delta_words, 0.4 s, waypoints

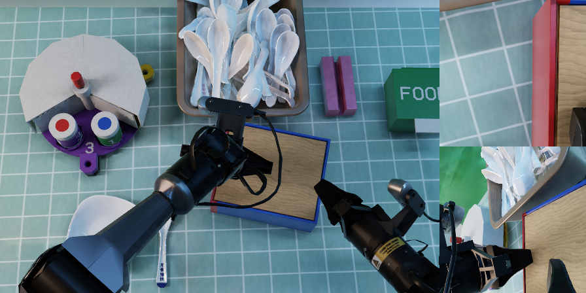R 169 886 238, -51 40 77, 50 86 -11, 29. L 18 948 309, 10 96 28, 98 -4 -21, 0. Camera 1034, 0 94 33, 100 0 0

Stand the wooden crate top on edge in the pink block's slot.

R open 1 L down 21 away 1 tipaway 0
